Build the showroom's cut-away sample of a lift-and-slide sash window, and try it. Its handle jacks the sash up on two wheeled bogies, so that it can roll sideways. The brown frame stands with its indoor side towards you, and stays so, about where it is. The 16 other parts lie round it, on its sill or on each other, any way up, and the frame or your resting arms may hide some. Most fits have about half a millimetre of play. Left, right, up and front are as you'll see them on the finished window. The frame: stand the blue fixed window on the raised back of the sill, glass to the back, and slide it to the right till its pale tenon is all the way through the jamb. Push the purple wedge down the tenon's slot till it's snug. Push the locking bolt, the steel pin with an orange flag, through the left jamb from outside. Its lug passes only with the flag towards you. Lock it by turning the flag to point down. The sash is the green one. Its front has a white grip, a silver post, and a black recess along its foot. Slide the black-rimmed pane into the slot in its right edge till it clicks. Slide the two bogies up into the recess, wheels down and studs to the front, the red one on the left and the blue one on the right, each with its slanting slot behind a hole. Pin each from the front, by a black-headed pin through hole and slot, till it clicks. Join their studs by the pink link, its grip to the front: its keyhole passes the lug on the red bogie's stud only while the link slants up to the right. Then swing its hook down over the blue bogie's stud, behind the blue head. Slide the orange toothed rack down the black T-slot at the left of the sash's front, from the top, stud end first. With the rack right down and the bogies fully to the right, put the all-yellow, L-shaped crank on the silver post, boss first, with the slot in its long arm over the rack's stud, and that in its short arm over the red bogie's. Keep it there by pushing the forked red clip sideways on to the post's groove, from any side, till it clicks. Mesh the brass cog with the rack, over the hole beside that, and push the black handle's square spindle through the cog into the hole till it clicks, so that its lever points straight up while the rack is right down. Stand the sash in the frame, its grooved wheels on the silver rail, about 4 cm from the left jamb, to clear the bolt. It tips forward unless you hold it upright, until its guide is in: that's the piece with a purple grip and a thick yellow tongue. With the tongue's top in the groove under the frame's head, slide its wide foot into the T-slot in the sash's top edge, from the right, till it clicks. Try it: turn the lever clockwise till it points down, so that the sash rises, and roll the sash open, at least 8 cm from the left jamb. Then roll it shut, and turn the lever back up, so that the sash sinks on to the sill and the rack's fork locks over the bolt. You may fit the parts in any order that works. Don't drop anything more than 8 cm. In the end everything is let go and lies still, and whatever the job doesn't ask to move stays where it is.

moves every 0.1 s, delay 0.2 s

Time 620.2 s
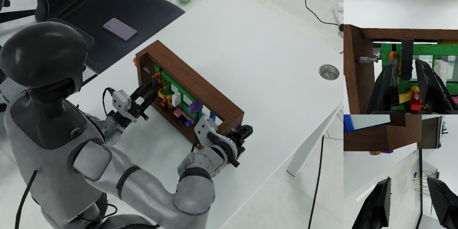C557 R544717380559549564542414527046e505668315 L490727427570465562566499425022e417726410

L503498504
L502498503
L501498502501500500478
L501498502501500500478
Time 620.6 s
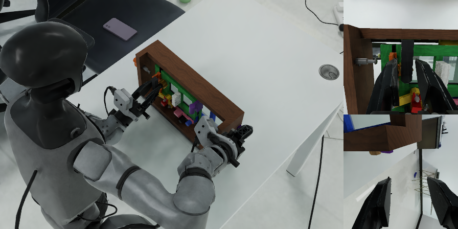C557 R544717380559549564542414527046e505668315 L491727428570465562566499425022e417726410

L502498502501500500487
L502498501501500500487
L501498501501500500487
hold
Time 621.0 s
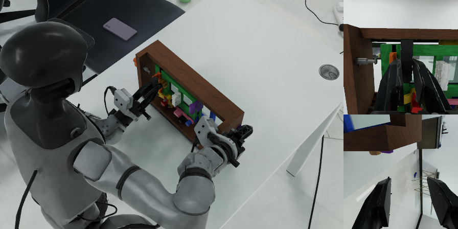C557 R544717380559549565542414527046e505668315 L491727428570465562566499425014e417726410

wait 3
L501499500506500505490
L502499498512500511490
L503500497516500515490
L504500496517500516490
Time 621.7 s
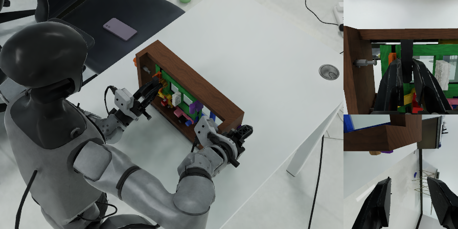C557 R544717380559549565542414527046e505668315 L491727428572465561566504425014e417726411

L504500496517500516490
L504501496517500516490
L504501496517500516490
L504501496517500516490
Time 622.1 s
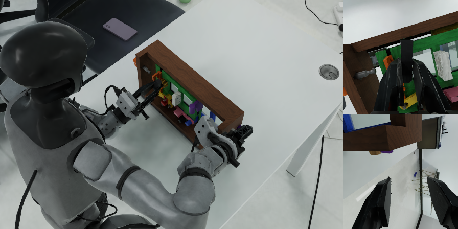C557 R544717380559549565542414527046e505668315 L492727427578467553562532428014e414724414

L503501496517500516490
L503501496517500516490e493497503
L503502496518500516490e494498502
L503501497518500516490
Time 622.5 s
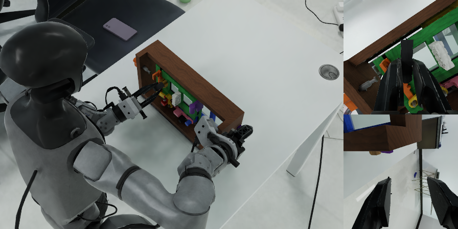C557 R544717380559549565542414527046e505668315 L493728426584472547554557438014e412722417

L503502497518500516490
L502503497517500516490
L502503498517500516490
L502503498517500517490
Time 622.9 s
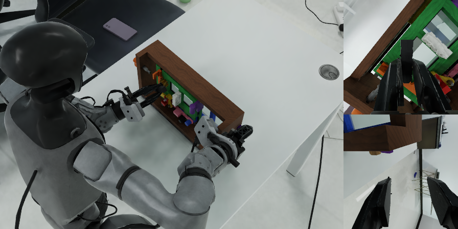C557 R544717380559549565542414527046e505668315 L494728425588478541541578453014e411721419

L502502498512500511514
L501501499506500505508
L500501500502500501505
L499501499
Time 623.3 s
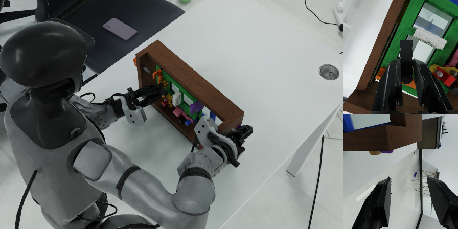C557 R544717380559549565542414527046e505668315 L494729425591485538528590467016e412719421

hold
hold
L499501499502506498500
L499501499504512496500
L500500498505516494500
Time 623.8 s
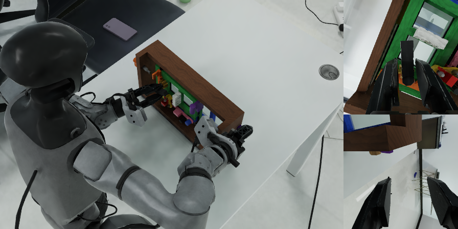C557 R544717380559549565542414527046e505668315 L494729425592485537528591468022e412718422

L501499497504517494500
L500500497504517494500
L499500498505517494500
L499501499503511496478
